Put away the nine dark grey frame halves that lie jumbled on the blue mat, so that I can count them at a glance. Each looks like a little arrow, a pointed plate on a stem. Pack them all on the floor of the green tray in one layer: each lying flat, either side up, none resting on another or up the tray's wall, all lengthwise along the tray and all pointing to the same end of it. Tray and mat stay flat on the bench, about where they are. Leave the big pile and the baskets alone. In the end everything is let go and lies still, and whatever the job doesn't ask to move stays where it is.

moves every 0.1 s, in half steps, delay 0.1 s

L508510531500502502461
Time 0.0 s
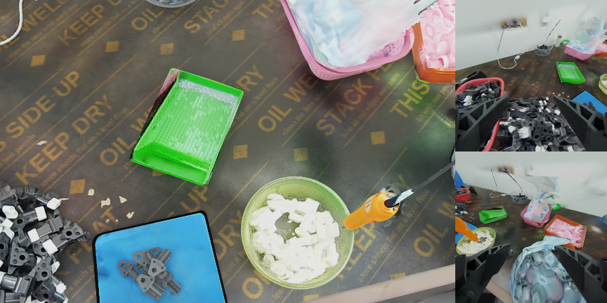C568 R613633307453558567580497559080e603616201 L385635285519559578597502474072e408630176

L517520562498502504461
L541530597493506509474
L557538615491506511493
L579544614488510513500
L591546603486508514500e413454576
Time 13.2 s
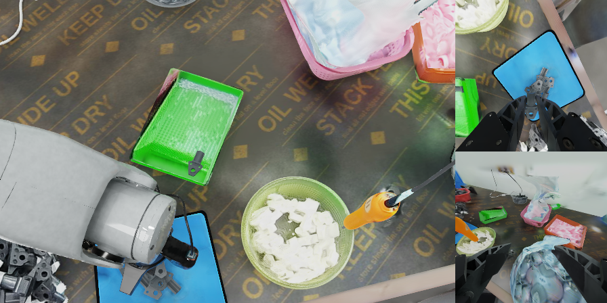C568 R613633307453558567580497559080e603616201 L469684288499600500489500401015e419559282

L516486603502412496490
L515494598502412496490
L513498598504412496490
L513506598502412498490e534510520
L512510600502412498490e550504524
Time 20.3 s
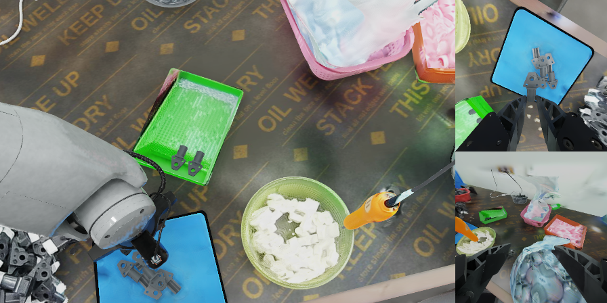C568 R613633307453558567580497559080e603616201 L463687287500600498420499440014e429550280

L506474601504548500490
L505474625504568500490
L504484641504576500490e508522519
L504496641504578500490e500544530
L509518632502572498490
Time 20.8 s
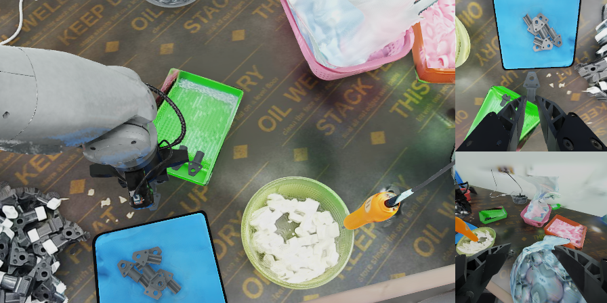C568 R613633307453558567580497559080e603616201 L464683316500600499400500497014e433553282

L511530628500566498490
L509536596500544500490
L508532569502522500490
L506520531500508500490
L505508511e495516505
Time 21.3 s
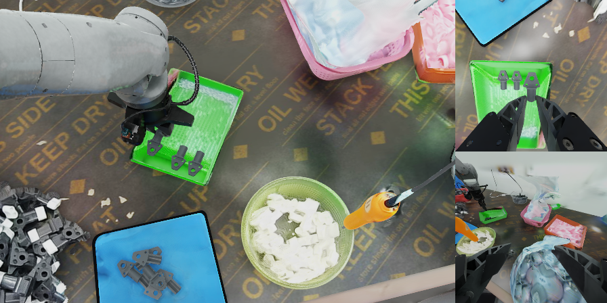C568 R613633307453558567580497559080e603616201 L465689337499600500405499532014e436566290

L504502500e492506501
hold
hold
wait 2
L500524500
L500546498
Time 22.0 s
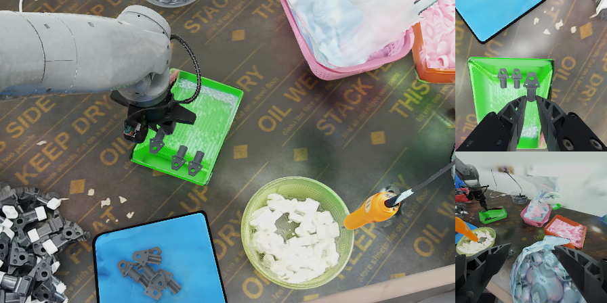C568 R613633307453558567580497559080e603616201 L466692338500600501405500531014e436570291

L501558494
L500558496
L500544498
L500530498
L502514500
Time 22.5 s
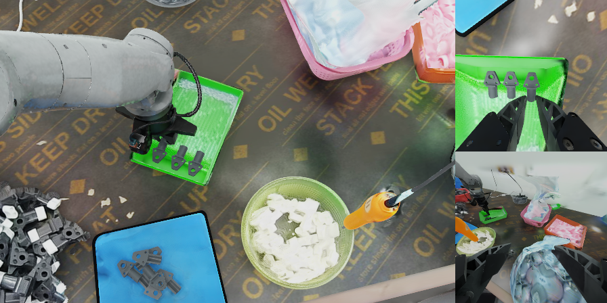C568 R613633307453558567580497559080e603616201 L465702337500600500405500531014e437576293

L502506498e514498502
Le514494500
hold
hold
hold
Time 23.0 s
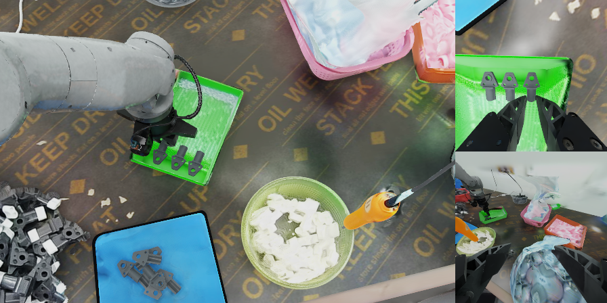C568 R613633307453558567580497559080e603616201 L466703337500600500405500531014e438576293

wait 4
L500498500500500500514
L500498500500500500510
L500480500500500500507
L500462500
L499422492500512500500
L498394482500522498500
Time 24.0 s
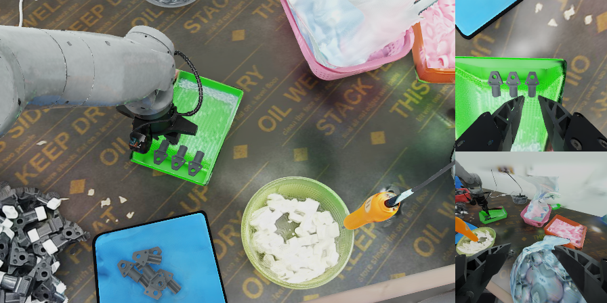C568 R613633307453558567580497559080e603616201 L466695336499600499406500535024e437570291

L501412440502550498517
L502448398502572498517e465422458
L508484364496586500510
L505498368498590500500
L506510364498592498500
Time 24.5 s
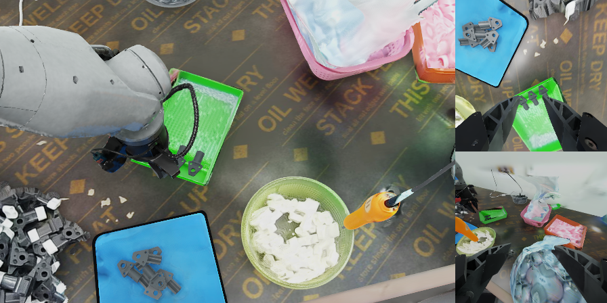C568 R613633307453558567580497559080e603616201 L466684313500600501446499584039e431554283

L504514364496590498500
L500528365496584500500e502498500
L499542371498578502500e516514514
L502544398498550500500
L500540428496524500500
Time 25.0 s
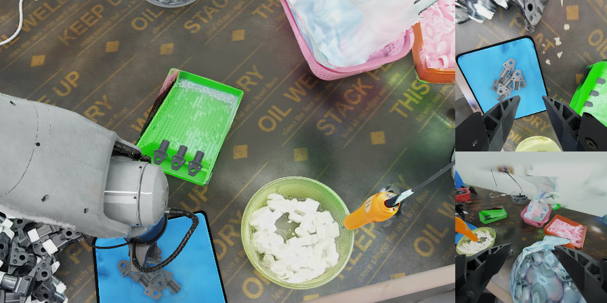C568 R613633307453558567580497559080e603616201 L467692282501600501514499599039e432553283

L500524466498510500500
L500510486
hold
hold
hold
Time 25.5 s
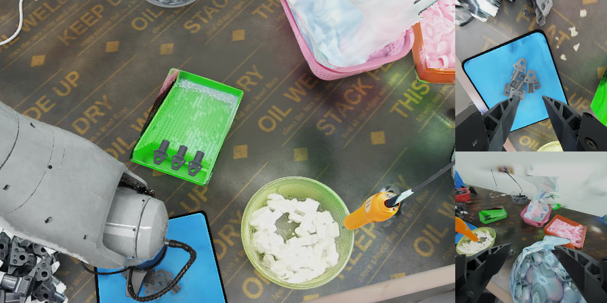C568 R613633307453558567580497559080e603616201 L467694279501600500517500599039e434557285

hold
L498522500500498502485
L494544499500498502485
L494542497500498502491
L498532498
L500516500500500500482
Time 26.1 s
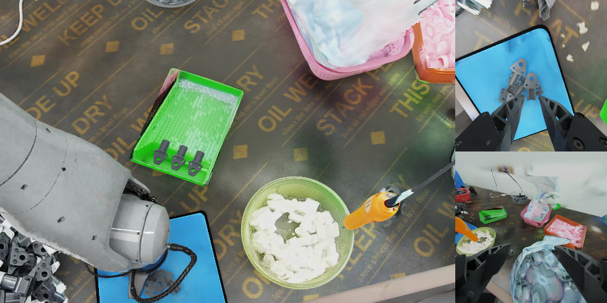C568 R613633307453558567580497559080e603616201 L466701279500600500516500599026e435562288

L500506500500500500482
L500500502500500500491
L500500502500500500494
L500500502500500500494
L500500502500500500494
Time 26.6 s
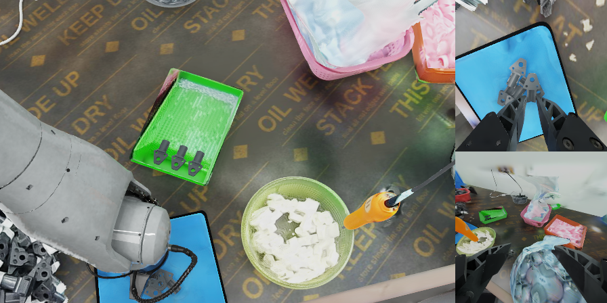C568 R613633307453558567580497559080e603616201 L466701279500600500516500599015e435561287

L500486502
L500472502
L505448511
L508432519
L510442531
L512462536
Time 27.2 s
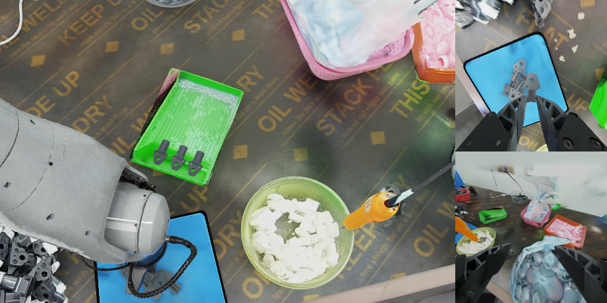C568 R613633307453558567580497559080e603616201 L467691281500600499516501599015e434554284

L507482523
L505492513
hold
hold
L511490527500486500490
L520482555500472500490
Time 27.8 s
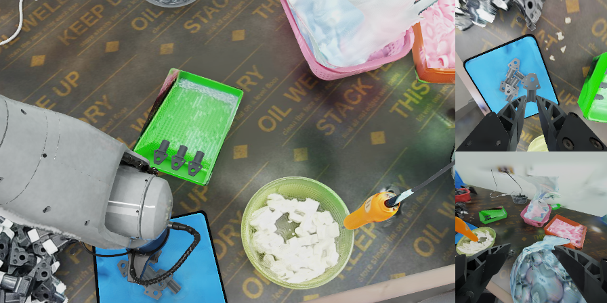C568 R613633307453558567580497559080e603616201 L468688286500600499509501600015e434552282

L533476597502448500490
L541474618500426500490
L547480628502416500490
L546486626502412500490
L546498624500412502490
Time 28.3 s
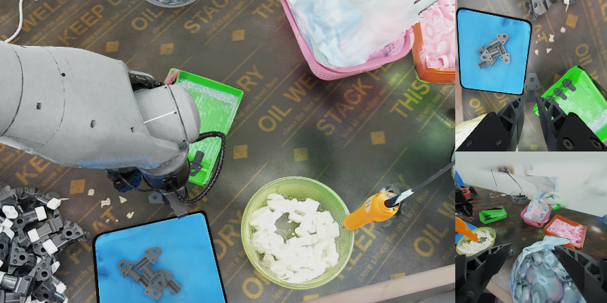C568 R613633307453558567580497559080e603616201 L478683315499600497442502581015e439558286

L543506628500410502490
L544520626502418502490
L538530625502426504490
L529532594502452504490
L520530569502476502490
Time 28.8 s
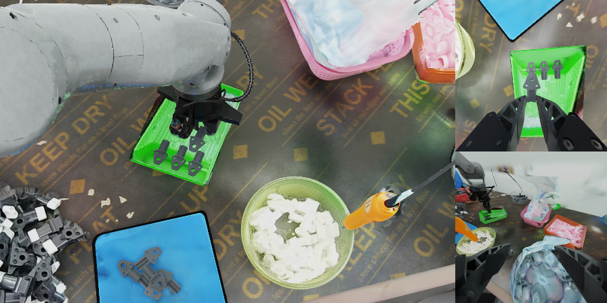C568 R613633307453558567580497559080e603616201 L487687341499600497406501534015e450569291

L508518533500490502490
L501508510
L500502500
hold
hold
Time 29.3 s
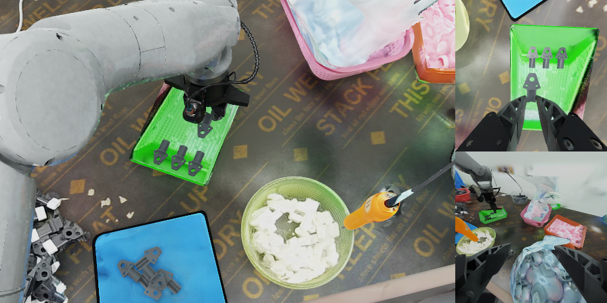C568 R613633307453558567580497559080e603616201 L488689345499600496405500530015e455578293

L500504496
L500502496
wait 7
L500524500
L500546500
L500560496
L500560498
L500546498
L500530498
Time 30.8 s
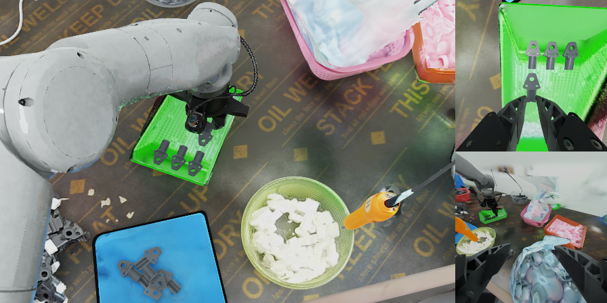C568 R613633307453558567580497559080e603616201 L488701344498600496405500530015e456585294

L502514500
L500506500
hold
hold
hold
L500500500500502498514
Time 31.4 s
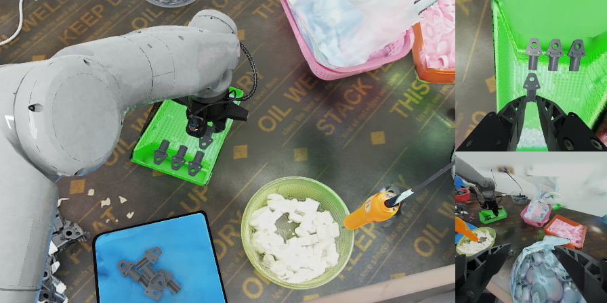C568 R613633307453558567580497559080e603616201 L488702344499600497405500531015e456586294

L500500500500502498510
L498482502500500500507
L500462502
L496424496500506498500
L491398489500516498500
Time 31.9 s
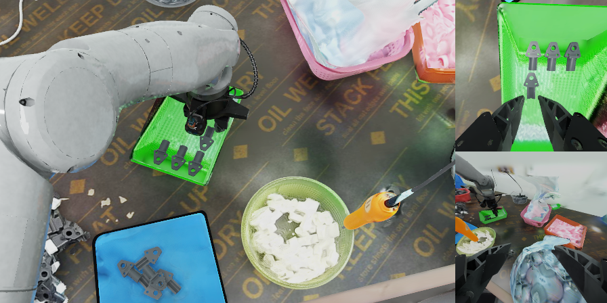C568 R613633307453558567580497559080e603616201 L488693343499600496406500535024e451578292

L471410456500540496510
L455438418501562494510
L445474389497574492507
L447492383497582490500e421442469
L448502381495584489500e433452468
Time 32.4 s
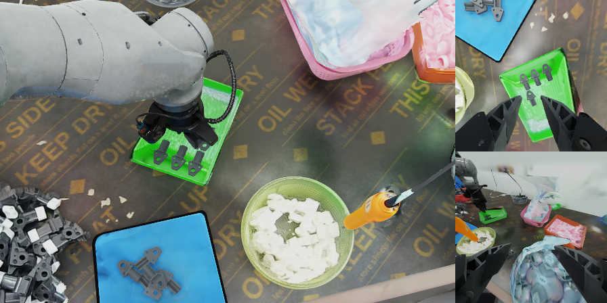C568 R613633307453558567580497559080e603616201 L476683322503600497445504583034e436560287

L441502384497584492500
L441504388499584492500
L441504388501584492500
L439512386501584492500
L435518386501582492500
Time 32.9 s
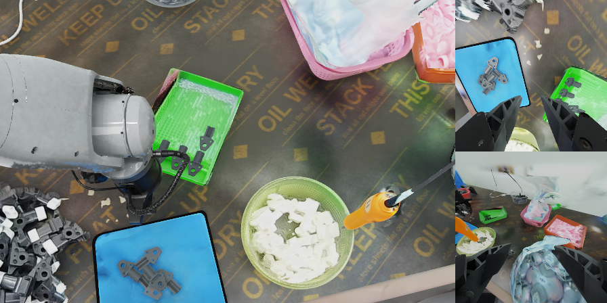C568 R613633307453558567580497559080e603616201 L463685298507600495514504599034e426552281

L438536390501570492500
L443550399503560492500
L459548423500538496500
L472542444496518500500
L489524477498508500500
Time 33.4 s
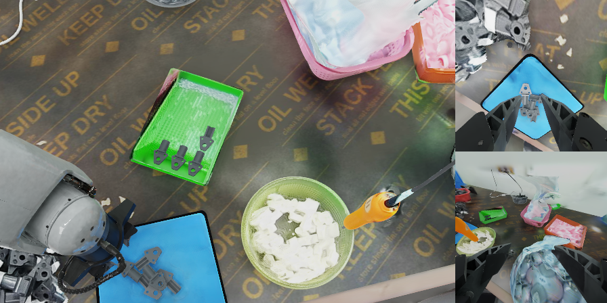C568 R613633307453558567580497559080e603616201 L451696277510599493557500582034e423553280

L495510489
hold
hold
L502522498502500502500
L504544496504500504500
L507542493
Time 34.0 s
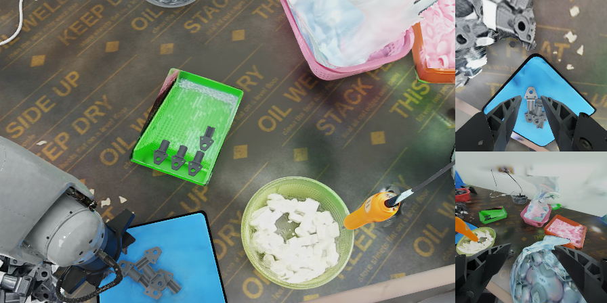C568 R613633307453558567580497559080e603616201 L450700276508600495558500582034e424557283

L507530495
L504516500500500500474
L504506500500500500474
L502500502500500500485
L502500502500500498486
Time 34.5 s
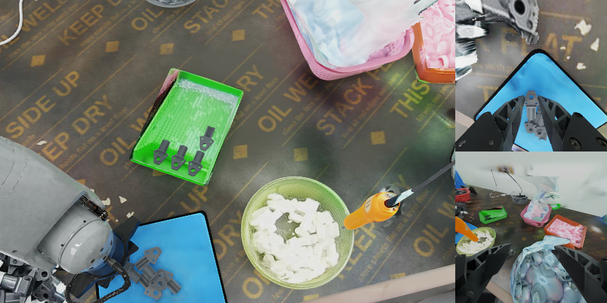C568 R613633307453558567580497559080e603616201 L451704275507600494558500582022e425562286

L502500502500500500486
L500500502500500500486
L500484502
L500468502
L503440510
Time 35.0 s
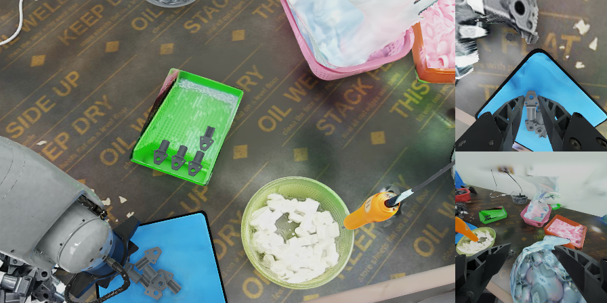C568 R613633307453558567580497559080e603616201 L451700275507599493558501581022e425558283

L506420519
L512432534
L516454538
L511478525
L504492515
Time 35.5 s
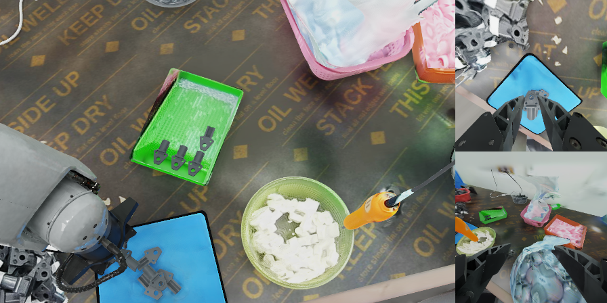C568 R613633307453558567580497559080e603616201 L453689280508600494558500581022e425548277

L502498504
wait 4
L511492527500482502490
L520486551500466504490
L532480584500442504490
L540476601497420506490
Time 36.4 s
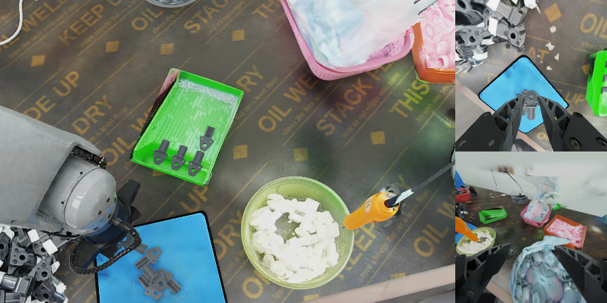C568 R613633307453558567580497559080e603616201 L457685292506600494527504596022e426549278

L544482604499414508490
L543488598499414508490
L540496591499414508490
L537500593501414506490
L538506591501414506490
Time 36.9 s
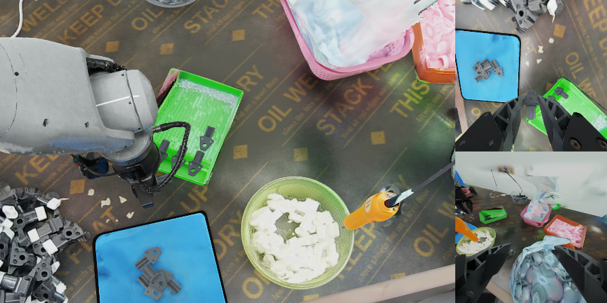C568 R613633307453558567580497559080e603616201 L466683313503600496455505589022e429555283

L537512593499414508490
L541524597499416508490
L542532606501418508490
L528534584503446506490
L517530562504472504490
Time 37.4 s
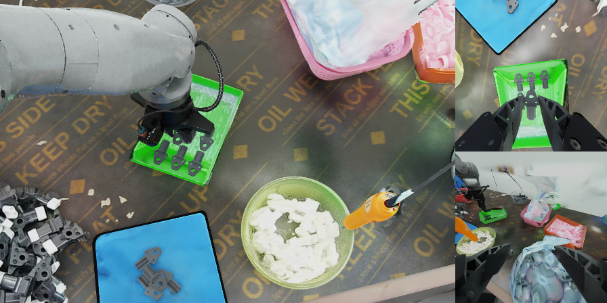C568 R613633307453558567580497559080e603616201 L476688337500600497408501538022e441566290

L505520529500488502490
L501510510
L496504500
L498502498
L498502498
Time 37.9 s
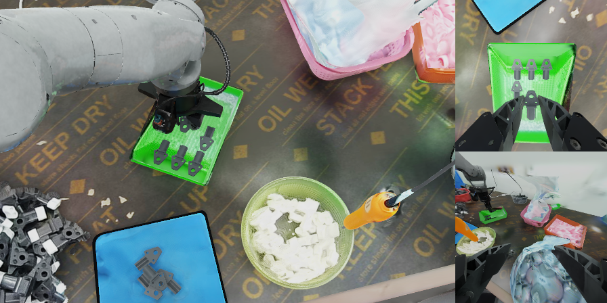C568 R613633307453558567580497559080e603616201 L477690340499600497406500533022e445573293

L498502498
L498502498
L498502498
L498502498
L498502498
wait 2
L498526498
L498548498
L500560498
L502558500
L500544500e524528505
L500530500e524516501
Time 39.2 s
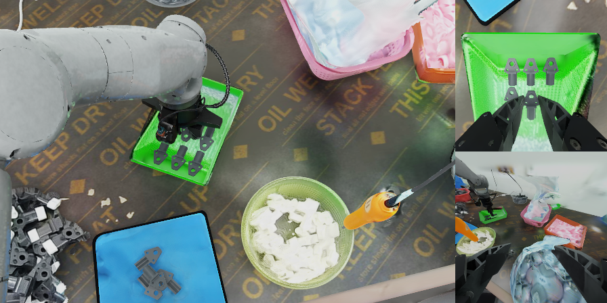C568 R613633307453558567580497559080e603616201 L477703340500600496406501534022e447580294

L496512504
L498504504
hold
hold
hold
